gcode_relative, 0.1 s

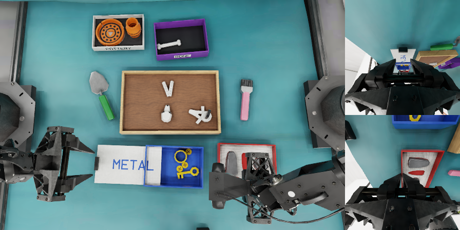R -181 -194 28, -1 0 -100, 100 -6 -1, 3. L -123 202 86, -4 -50 -87, 100 -6 -1, 47. Camera -128 -3 673, 20 0 -98, -2 -100 0

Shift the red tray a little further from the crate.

T1 G91 G1 X-0.6 Y-1.8 Z7.6 A-0.2 B0.0 C0.9 S0.0
T2 G91 G1 X0.0 Y0.0 Z0.0 A0.0 B0.0 C0.0 S47.5
